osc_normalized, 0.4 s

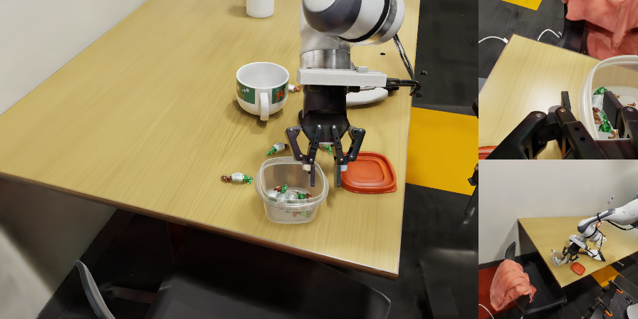R 536 25 70, -5 68 -74, 100 9 2, 39. Camera 637 607 598, 6 -76 -64, -100 -8 0

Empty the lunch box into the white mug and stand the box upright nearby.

[-0.001, -0.001, 0.000, 0.000, 0.005, -0.005, 1.00]
